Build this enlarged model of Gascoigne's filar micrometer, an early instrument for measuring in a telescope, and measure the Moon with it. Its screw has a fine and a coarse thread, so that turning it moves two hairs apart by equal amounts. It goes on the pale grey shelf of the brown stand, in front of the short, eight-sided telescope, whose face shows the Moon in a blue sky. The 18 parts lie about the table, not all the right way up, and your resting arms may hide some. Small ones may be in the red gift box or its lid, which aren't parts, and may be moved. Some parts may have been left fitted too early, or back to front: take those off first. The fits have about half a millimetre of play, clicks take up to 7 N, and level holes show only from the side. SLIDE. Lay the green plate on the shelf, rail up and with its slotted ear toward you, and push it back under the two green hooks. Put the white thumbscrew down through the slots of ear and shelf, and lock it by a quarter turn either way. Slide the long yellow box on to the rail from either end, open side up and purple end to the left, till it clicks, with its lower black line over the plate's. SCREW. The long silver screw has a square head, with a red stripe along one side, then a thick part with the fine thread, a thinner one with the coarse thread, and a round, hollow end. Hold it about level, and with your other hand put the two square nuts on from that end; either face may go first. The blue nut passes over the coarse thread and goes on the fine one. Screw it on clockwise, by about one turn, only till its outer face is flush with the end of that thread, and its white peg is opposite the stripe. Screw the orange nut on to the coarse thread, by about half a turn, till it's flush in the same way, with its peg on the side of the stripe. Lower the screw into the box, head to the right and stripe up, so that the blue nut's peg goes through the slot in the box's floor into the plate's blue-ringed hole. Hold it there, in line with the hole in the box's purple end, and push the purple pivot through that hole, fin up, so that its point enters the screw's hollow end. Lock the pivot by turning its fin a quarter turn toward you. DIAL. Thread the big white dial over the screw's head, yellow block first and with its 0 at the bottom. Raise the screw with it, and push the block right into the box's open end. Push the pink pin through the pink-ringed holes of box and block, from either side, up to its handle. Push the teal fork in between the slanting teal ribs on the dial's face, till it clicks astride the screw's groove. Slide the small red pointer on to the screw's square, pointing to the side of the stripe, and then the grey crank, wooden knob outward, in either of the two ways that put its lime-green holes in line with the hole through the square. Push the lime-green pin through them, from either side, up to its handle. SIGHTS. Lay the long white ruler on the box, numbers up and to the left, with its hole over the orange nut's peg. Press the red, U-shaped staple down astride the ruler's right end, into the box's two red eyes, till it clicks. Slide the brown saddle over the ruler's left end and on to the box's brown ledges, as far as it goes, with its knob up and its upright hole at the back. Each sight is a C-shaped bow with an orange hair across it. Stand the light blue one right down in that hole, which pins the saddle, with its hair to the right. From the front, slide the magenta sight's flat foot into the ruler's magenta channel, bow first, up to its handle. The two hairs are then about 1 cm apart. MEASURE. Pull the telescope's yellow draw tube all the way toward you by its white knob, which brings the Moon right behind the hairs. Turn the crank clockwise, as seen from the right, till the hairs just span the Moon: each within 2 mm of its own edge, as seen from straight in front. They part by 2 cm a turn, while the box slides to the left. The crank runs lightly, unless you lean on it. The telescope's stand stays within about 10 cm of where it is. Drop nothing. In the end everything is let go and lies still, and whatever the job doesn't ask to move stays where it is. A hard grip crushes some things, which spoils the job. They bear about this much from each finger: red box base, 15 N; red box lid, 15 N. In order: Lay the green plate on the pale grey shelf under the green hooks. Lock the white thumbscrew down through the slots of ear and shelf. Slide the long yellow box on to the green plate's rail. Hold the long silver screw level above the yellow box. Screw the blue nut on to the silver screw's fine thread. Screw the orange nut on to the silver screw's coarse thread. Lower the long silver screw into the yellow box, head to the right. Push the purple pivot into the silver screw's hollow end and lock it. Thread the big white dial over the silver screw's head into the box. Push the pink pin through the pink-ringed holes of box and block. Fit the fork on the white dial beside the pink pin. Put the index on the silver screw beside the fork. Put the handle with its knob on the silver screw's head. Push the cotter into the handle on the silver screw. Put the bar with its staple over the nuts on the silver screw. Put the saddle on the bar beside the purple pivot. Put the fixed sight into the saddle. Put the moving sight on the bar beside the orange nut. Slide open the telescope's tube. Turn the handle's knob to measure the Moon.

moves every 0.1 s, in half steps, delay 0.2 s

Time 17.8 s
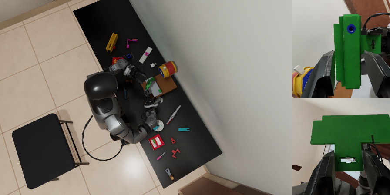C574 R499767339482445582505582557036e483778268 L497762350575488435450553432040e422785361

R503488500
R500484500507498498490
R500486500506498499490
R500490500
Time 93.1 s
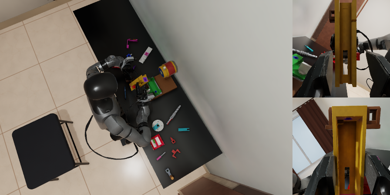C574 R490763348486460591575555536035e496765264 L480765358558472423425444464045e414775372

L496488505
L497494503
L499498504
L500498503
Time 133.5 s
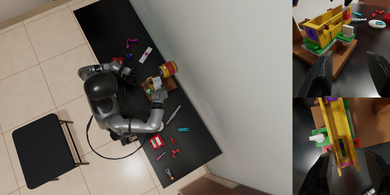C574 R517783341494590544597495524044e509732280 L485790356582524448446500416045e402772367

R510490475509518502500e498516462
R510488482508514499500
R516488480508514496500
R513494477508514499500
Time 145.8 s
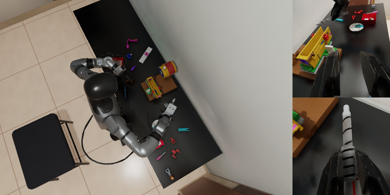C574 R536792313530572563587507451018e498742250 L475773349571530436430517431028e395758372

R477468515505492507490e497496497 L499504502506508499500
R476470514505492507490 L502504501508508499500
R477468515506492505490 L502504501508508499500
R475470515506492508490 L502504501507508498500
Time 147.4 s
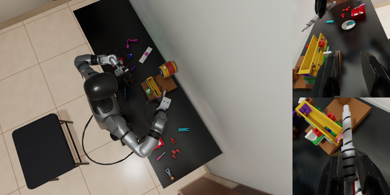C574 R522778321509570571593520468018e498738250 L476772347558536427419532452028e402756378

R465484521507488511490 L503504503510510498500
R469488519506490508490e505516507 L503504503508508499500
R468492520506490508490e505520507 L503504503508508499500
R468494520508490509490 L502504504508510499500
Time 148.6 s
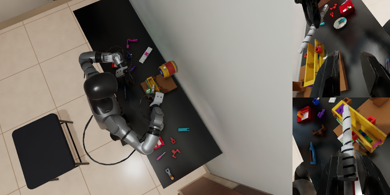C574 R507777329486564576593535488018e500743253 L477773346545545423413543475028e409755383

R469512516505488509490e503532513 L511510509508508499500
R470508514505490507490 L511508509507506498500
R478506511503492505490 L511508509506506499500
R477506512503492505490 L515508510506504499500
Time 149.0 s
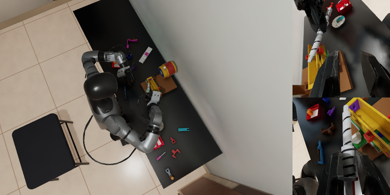C574 R502779332478561576592540495018e501747256 L479774347541548422413546483028e413756384

R476506511503492505490 L518508512506504499500
R478506511503492505490 L518508512
R480504509503494505490 L518508512503502500500
R480504509504494508490 L517508511503502500500
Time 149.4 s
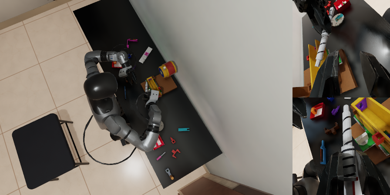C574 R498781334473559576591541500018e501750257 L481775348538550422413548488028e417758385

R482504509503494505490 L517506511503502500500
R484504507503494505490 L514506511503502500500
R485504506503496505490 L512504510
R485502506503496505490 L512504510503502500500
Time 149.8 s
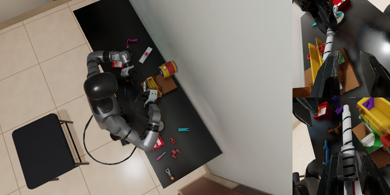C574 R496782335470558576590543503018e501751258 L483776349536551422413548491028e420759385

R485502506503496505490 L512502510
R485502506502496504490 L512502510503502497500
R487502507502496504490 L511502509
R484502507502494504490 L514500509503500497500
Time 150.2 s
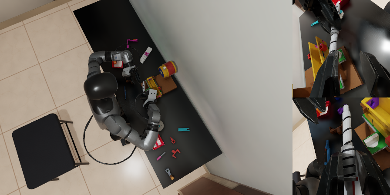C574 R495783336468556576590544505018e501752259 L485777350534553422413548494028e423761385

R487502507502496504490 L514500509504500498500
R487500507503496505490 L514500509
R487500507503496505490 L511502509503502500500
R487500507503494505490 L512500510
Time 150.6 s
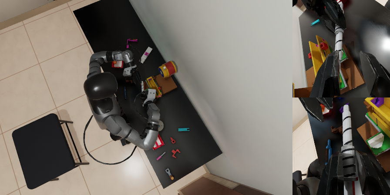C574 R493783337466556575589545506018e501753259 L486778350534553423413549496028e424761385

R485502506502494504490 L514500509501502498500e513490506
R489500504 L509498508e506488505
R492498504 L506498505
R493496502 L506494502
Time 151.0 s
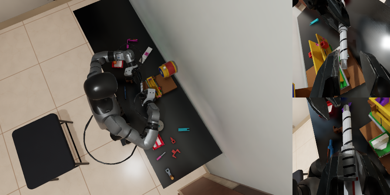C574 R492784337464555575588547508018e501754260 L488779351532555423413549498028e426761386

R493496502 L505492504
R492496504 L505492504
R492496504 L505490504
R493496502 L505492504
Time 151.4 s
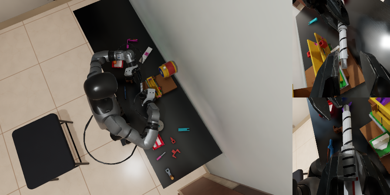C574 R492784337463555575588547509018e501754260 L488779351532555423413549499028e427761386

R496496502 L505494504
R496496502 L503496503
R497498500
hold
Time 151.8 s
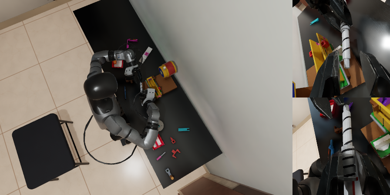C574 R491784338463555575588547509018e501754260 L488778351533554423413549498028e427760386

hold
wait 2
L507508485
L511514473498500499500
L508518471
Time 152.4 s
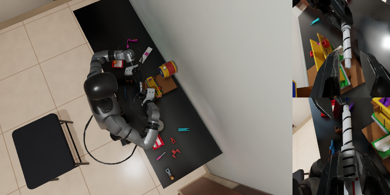C574 R491784338462554575588547510018e502754261 L489778351533554423413550497028e427761386

L506520474
L505520478501500498500
L505518478
L504516483
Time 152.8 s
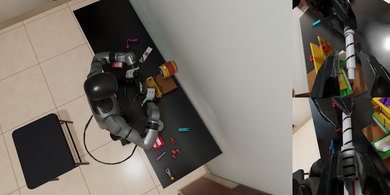C574 R491784338462554575588547510018e501754261 L491780347534553422414551496028e428762385

L501514486
L501514486
L503512487
L503512487
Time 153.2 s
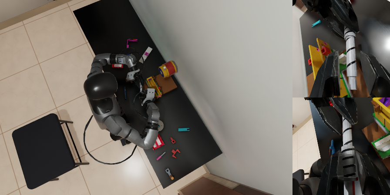C574 R491784338462554575588547510018e501754261 L492782345535552422414551496028e429764384

L503512487
L500510490
L499508492
L497506495
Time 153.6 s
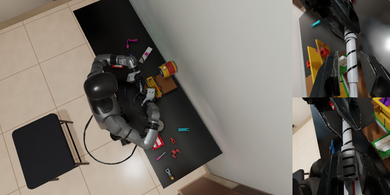C574 R491784338462554575588547510018e501754261 L492783343535552422414551496028e429765384

L497504495
L498504496
L498506496
L498504496
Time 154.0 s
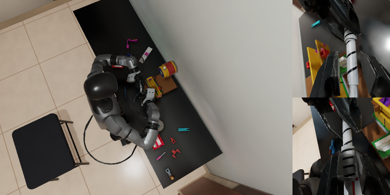C574 R491784338462554575588547510018e501754261 L492783343535552422414551496028e430765384

hold
hold
hold
hold
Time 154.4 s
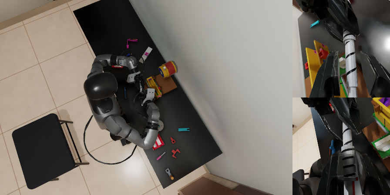C574 R491784338462554575588547510018e501754261 L492783342535553422414551497028e430765384

L500500500500500500473
L500500500500500500473
L500500500500500500486
L500500500498500499488
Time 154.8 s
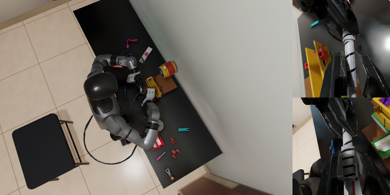C574 R491784338462554575588547510018e501754261 L492784342534553422414551497014e430765384

L500500500498500499488
L502500501500500500488
hold
hold
hold
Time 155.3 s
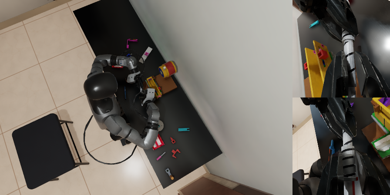C574 R491784338463554575588547510018e501754260 L492784342534553422414551497013e430765384

hold
R499500502500500500516
R499500502500500500516
R499500502500500500513
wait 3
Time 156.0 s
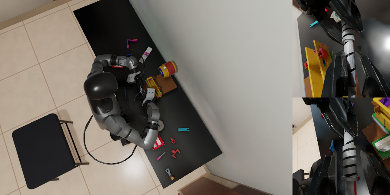C574 R491784338462554575588547510032e501754261 L492784343534553423414551497013e430765384

hold
hold
hold
hold
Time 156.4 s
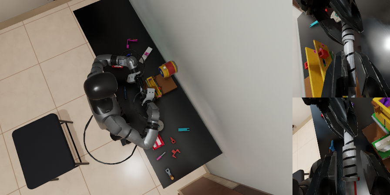C574 R491784338462554575588547510032e501754260 L492784343534553423414551497013e430765384

hold
R502500491512504494500
R502500481526506487500
R509498476536510478500
R511490480540508473500
R510488482541508472500
R511488480538508472500
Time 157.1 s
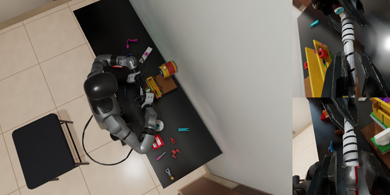C574 R491785334468545583590543511032e495756253 L492784343534553423414551497013e430765384

R509490486526504477500
R507490488524502481500
R504496485522502482500
R504502483523506485500
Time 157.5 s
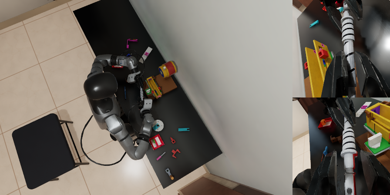C574 R492784331477531592595529513032e487759246 L492784343534553423414551497013e430765384

R503498484524504483500
R501498483521504484500
R500500484520504485500
R499500486516502487500
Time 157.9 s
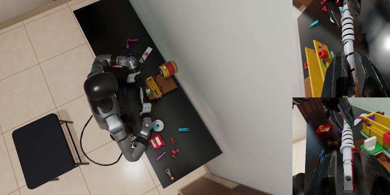C574 R493784329483520596597521513032e482761243 L492784343534553423414551497013e430765384

R497500487514502489500
R496502486513500490500e473518498
R494504488513500490500e472520500
R497504487512502489500
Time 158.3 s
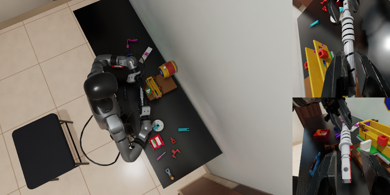C574 R493783326487510599599512512032e477763243 L492784343534553423414551497013e430765384

R496504486510502490500
R493504489508500494500
R493504489508500494500
R492506488509500492500
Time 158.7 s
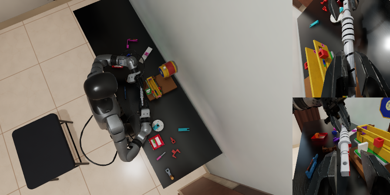C574 R494783325490503599599507510032e474766243 L492784343534553423414551497013e430765384

R493506487511502493500
R493506487512502492500
R492506488511500493500
R490506490508500494500
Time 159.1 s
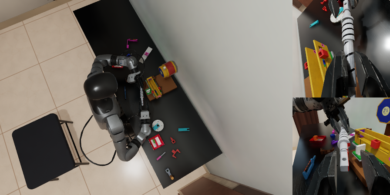C574 R495783323492497600600503508032e471768244 L492784343534553423414551497013e430765384

R489506491
R489506494
R487506497
R488506498
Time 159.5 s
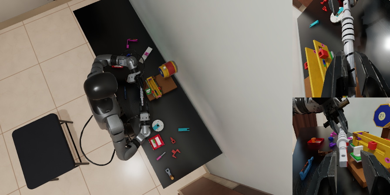C574 R495783322493492599600499507032e470770245 L492784343534553423414551497013e430765384

R488506498
R488506498
R488504498
R493502499
R494500501
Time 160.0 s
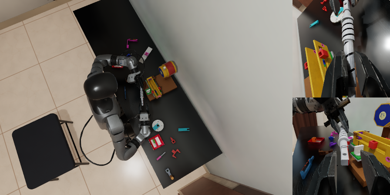C574 R494784322493493599600499507032e469770245 L492784343534553423414551497013e430765384

hold
hold
hold
hold
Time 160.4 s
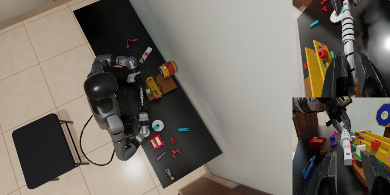C574 R493784322492493599600499508032e469770245 L492784343534553423414551497013e430765384

R501502498500500500467
R501500498500500500467
R501500498500500500481
R500502500500500500491
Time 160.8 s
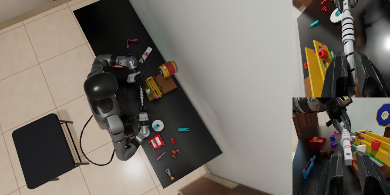C574 R493784322492492599600499508015e469770245 L492784343534553423414551497013e430765384

R500502500500500500491
R500502500500500500491
hold
hold
hold
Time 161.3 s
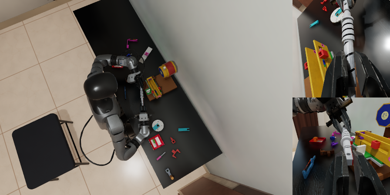C574 R493784322492492599600499508010e469770245 L492784342534553422414551497013e430765384

hold
L500498500498500499514
L500498500498500499514
L500500500500500500511
R502494501
R500496500
R500496500
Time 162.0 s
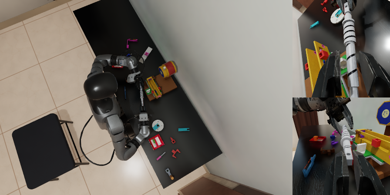C574 R493785322492493599600499508010e469770245 L492783342534553422414551497025e430765384

R500496500
hold
hold
hold
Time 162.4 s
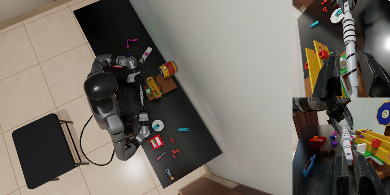C574 R493784322492493599600499508010e469770245 L492783342534553422414551497025e430765384

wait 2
R502500501499502494491 L495494509500500500515
R502500501499504489491 L492488519500500500515
R500500500497506485491 L489482527500500500509
R500502500497508482491 L489478527
R500500500497508482491 L489478527
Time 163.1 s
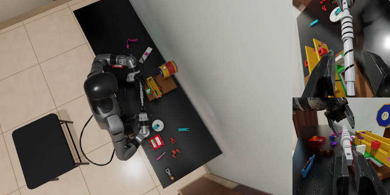C574 R493784322492493599600495508010e469770245 L491783344534554423414551497039e429764384

R499500502497506485491 L491482521
R499500502497504485491 L491486524504500498500
R500502500497506482491 L490490528513502497500
R500502500496508479491 L488492534517504498500
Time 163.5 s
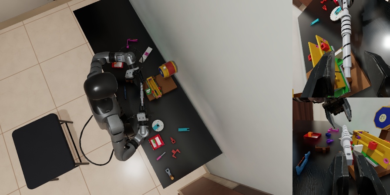C574 R493784322496496600599485503010e467770244 L489780349534555423414551498040e427761386

R500502500498508477491 L488492534517504498500
R499500502498506483491 L491492526513502497500
R500500500498506483491 L493492525514502496500
R500502500497508482491 L490492528517504495500
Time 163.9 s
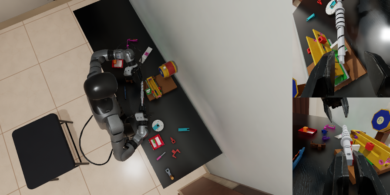C574 R493784322499497600597475500010e466770244 L487779354532561428414551505040e426758387

R500500500496510479491 L489494535521504496500e492466509
R499500502496510476491 L490496538521504496500e492464509
R499500502498506483491 L493498525514502499500
R499500502498506483491 L492498519511502499500
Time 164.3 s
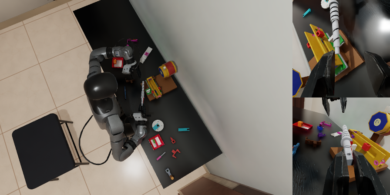C574 R493784321504499600594465496010e464770244 L485778359532569434415551513040e425755388

R500502500497508482491 L493496525514502499500
R500502500496510479491 L489494532520504498500
R500500500496508479491 L490494538521504496500
R500500500497506485491 L494494529517502495500e493472502
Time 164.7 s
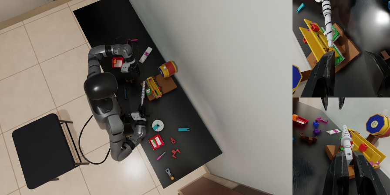C574 R493785322508500600589456493010e461770244 L483778363530574440415550519040e424751389

R500500500497506485491 L494494529517502495500e493470502
R500500500497508482491 L490498531517502498500
R499502502496508479491 L488500534518504500500
R499500502498508477491 L488498537520502498500
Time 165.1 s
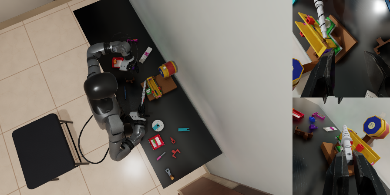C574 R493785321512501599584446490010e459771244 L482777368530580448417549527040e423747389

R499500502499506486491 L493496528515502497500
R500500500497508485491 L493496528515502497500
R500500500498508483491 L492500532518502497500e493476499
R500502500496510479491 L488500540523502498500e491472498
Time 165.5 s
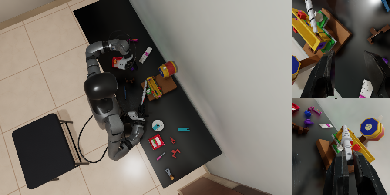C574 R493784322516501599577437488010e457771245 L480778372529584455418547534040e421744389

R500502500496510479491e476510514 L488504540523502498500
R499500502497506485491 L493504525514502499500
R499500502499506486491 L493506528514502499500
R497502500497506485491 L492508532517502498500
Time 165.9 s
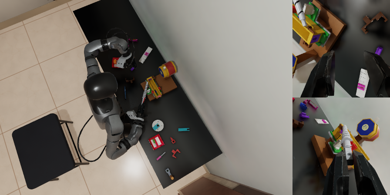C574 R494785322522501598569429485010e454772246 L478778377530588464420544541040e420741389

R497500500498508480491 L490510538520502498500
R497500500496508479491 L488508540521502496500
R499500502498506483491 L492506532517500495500
R499500502499504486491 L492508532517500498500
